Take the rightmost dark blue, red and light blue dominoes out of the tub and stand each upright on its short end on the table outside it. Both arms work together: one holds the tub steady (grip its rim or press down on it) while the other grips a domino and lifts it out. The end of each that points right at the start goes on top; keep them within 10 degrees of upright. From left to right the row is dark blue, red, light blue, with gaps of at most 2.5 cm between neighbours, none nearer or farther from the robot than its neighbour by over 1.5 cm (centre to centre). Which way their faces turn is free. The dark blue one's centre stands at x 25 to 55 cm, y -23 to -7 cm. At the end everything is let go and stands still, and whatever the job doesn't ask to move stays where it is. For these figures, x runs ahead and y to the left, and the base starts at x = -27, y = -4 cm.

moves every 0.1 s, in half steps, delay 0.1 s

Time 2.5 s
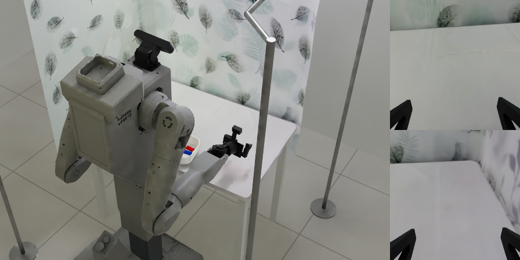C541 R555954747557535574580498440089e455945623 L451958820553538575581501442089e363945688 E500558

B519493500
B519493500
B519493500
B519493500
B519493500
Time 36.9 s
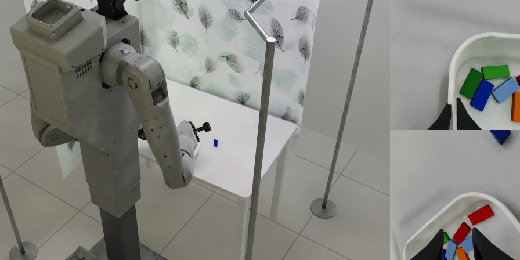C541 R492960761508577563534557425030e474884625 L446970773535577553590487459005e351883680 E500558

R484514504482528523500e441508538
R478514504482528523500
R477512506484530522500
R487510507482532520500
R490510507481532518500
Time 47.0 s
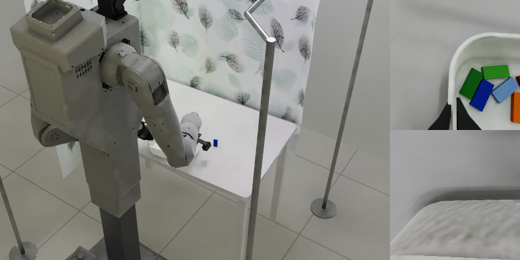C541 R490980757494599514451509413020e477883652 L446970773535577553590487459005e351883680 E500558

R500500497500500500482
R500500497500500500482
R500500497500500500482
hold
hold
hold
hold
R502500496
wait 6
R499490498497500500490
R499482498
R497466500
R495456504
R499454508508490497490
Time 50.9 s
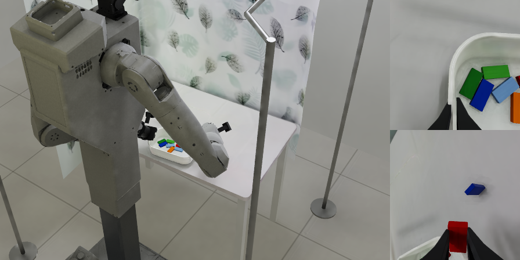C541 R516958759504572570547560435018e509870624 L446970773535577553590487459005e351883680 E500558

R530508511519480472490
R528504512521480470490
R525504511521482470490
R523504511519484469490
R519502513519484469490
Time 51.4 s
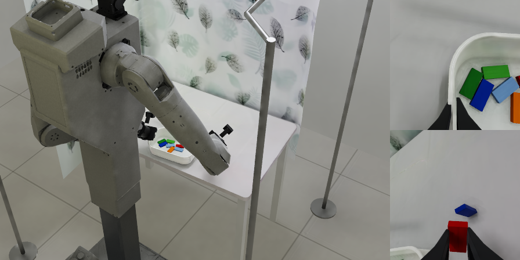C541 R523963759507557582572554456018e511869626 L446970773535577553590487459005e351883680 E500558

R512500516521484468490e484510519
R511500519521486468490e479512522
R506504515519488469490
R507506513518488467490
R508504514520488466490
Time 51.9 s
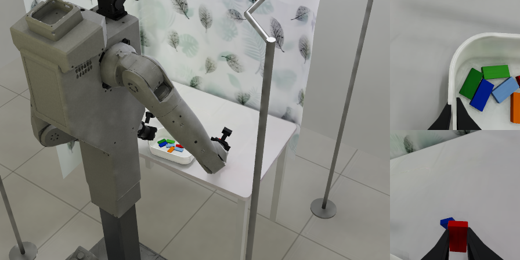C541 R527966760511540591590536474018e507872631 L446970773535577553590487459005e351883679 E500558

R510502517520490466490
R509498523520492466490
R505500524520492466490
R500502524518494470490
R499502523515496477490
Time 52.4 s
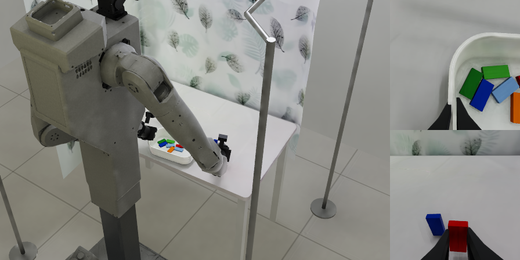C541 R530970760513522597598509485018e502875640 L446970773535577553590487459005e351883679 E500558

R498496524511498485490e464510546
R496496522506500491490e469508532
R498500514
R491504509
R496500508
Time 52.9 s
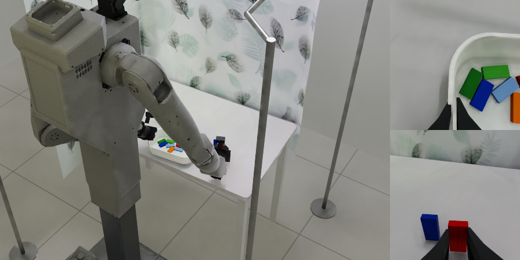C541 R530973762514516598599500486018e495878649 L446970773535577553590487459005e351883679 E500558

R500490510
R501486512
R501486512
R501486512
R500486510
R501486509
R501488509
R501486512
R501488512
R501488509
R503486510
R501486512
R500486510
R500486510
R501488509
R501488512
R503486510
R501486512
R501486509
R500488510
R503488510
R501486512
R500486510
R501486509
R502482513503498500490
R503478518
R504478522506498501490
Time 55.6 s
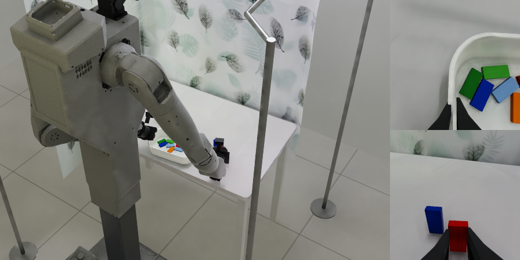C541 R528974762513516598599500487018e494878650 L446970773535577553590487459005e351883679 E500558

R508482521
R510486520
R501490519
R497492517e479500522
R498494514
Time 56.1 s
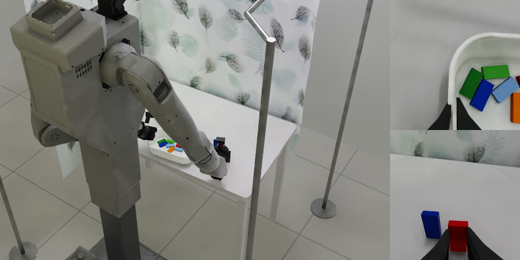C541 R530973764512515598599500488018e493878653 L446970773535577553590487459005e351883679 E500558

R495496511
R491498509
R497496510
R501496512
R500500500
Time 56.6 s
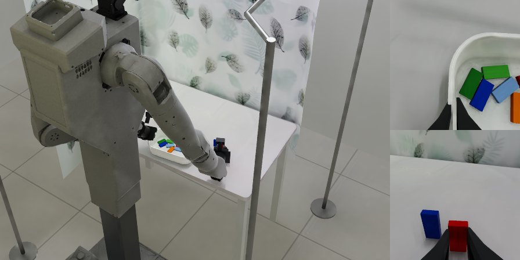C541 R530974764512513598599500488018e490878657 L446970773535577553590487459005e351883679 E500558

R500500500
R498496501
R500496503
R500496503
R501496502
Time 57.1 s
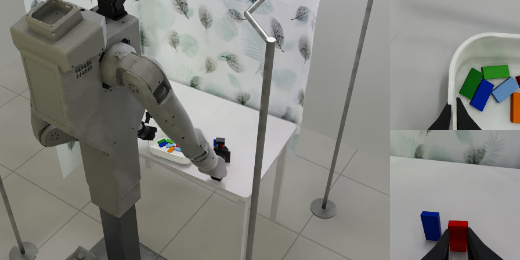C541 R530974764512513598599500488018e489878659 L446970773535577553590487459005e351883679 E500558

R502496503
R500496503
R500496503500500500514
R501494504500500500507
R500494503500500500511
R501490504502500499505
R504490499
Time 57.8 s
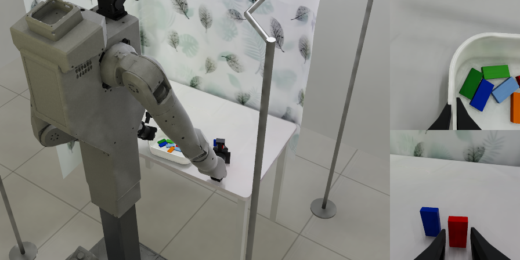C541 R530975764512514598599500487027e489878658 L446970773535577553590487459005e351883679 E500558

R505488494
R501482484
R499482471
R498478470494500512500
R498476477486502522500e520496404
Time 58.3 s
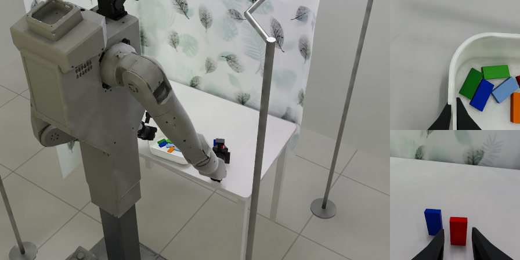C541 R529973760512514598599502487029e492879648 L446970773535577553590487459005e351883679 E500558

R490462483485504530500e517492397
R478456486485506533500
R447452491486504535500
R445446492485508533500
R439446497485510533500
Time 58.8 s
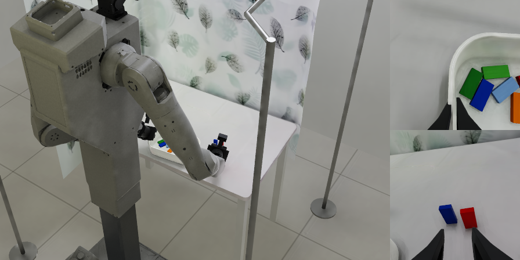C541 R524967756511534594594526480029e497877626 L446970773535577553590487459005e351883679 E500558

R435448502486510532500
R455462505492506520500
R449466507491506519500
R444468508486510525500
R452468512492508520500
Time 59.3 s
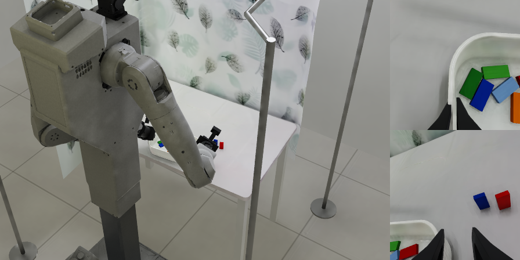C541 R511960755509548587584544467029e495876616 L446970773535577553590487459005e351883680 E500558

R448472513491508521500e470508492
R447480511484514526500
R431482513483518532500
R421484520485516533500
R434492518483518532500
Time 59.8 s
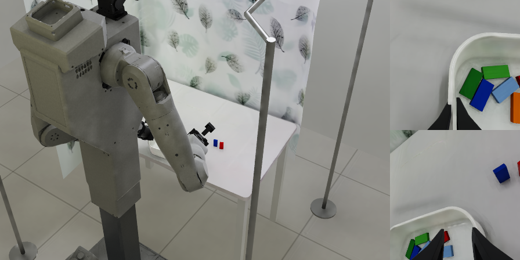C541 R498957756506562578567555451029e488878615 L446970773535577553590487459005e351883680 E500558

R450494519484520529500
R461498518483522527500
R463502517483522527500
R464504516483522527500
R469506515481524526500
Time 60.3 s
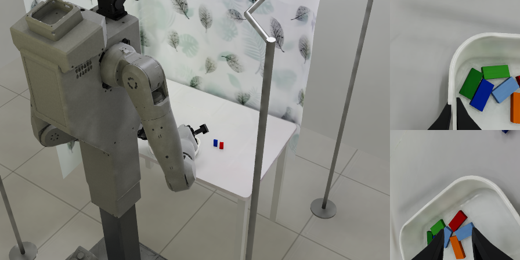C541 R488960757503576565541558430029e476882620 L446970773535577553590487459005e351883680 E500558

R478506514480526524500e439512542
R481506514482526523500e440510543
R476506515482526523500
R478506514481526521500
R486504515480528520500
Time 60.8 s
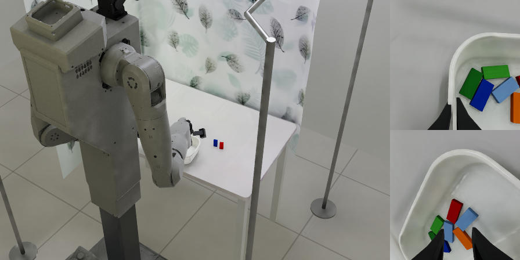C541 R483965757499587549513548413029e464885629 L446970773535577553590487459005e351883680 E500558

R492502516480530517500
R492500520482530516500
R491500521482530516500
R493504517479532515500
R496504518479532512500
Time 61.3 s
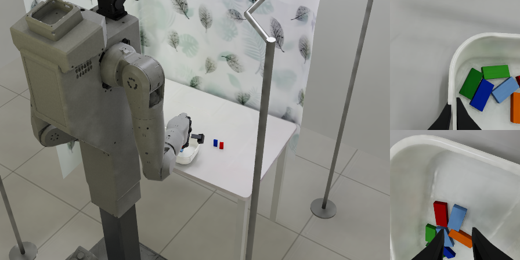C541 R481971756496595530482529406029e457886640 L446970773535577553590487459005e351883680 E500558

R495502521483528510500
R517504510481522504500e650480523
R553502501486520498500e613482520
R553502501492510496500e566486517
R530498508
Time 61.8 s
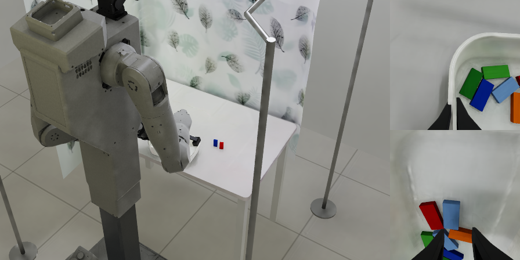C541 R478974758492598518463514408029e472884646 L446970773535577553590487459005e351883680 E500558

R499498508
R489500508
R493502510
R499500508
R499494508e512494503
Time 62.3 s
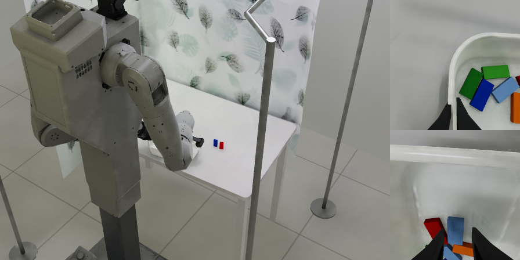C541 R480977758493598517462513408029e475884648 L446970773535577553590487459005e351883680 E500558

R500488510e514494502
R503486510
R511486512
R510488510
R507488510
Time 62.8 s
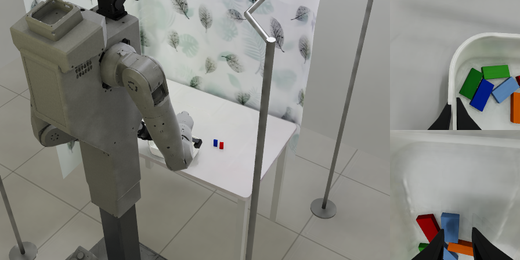C541 R478977758492598517463513408029e475884648 L446970773535577553590487459005e351883680 E500558

R507486510
R507486510
R506490508
R505492506
R505490506
R503490508
R505490506
R505490506
R505490506
R505490506
R505490506
R504492505
R502494503
R498496501
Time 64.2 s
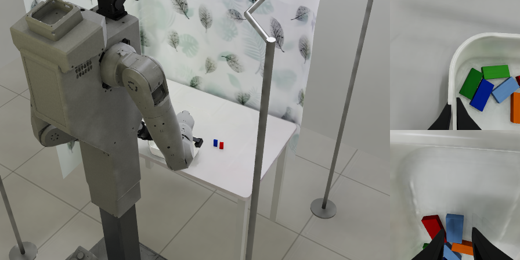C541 R479977758492598517463513408029e476884648 L446970773535577553590487459005e351883680 E500558

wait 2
R507496500496502501500
R514496499491502501500
R515500504
R514506505
R501510502
